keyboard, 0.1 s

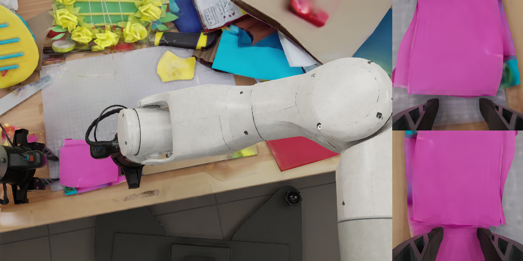R -164 880 140, -37 93 -5, -14 0 99, 35. L -321 881 121, 38 93 3, 8 0 -100, 40. Camera 893, -1 97 23, 100 1 0

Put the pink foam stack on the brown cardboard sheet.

R> a2 r1 x1 L> d2 r1 s1 x1
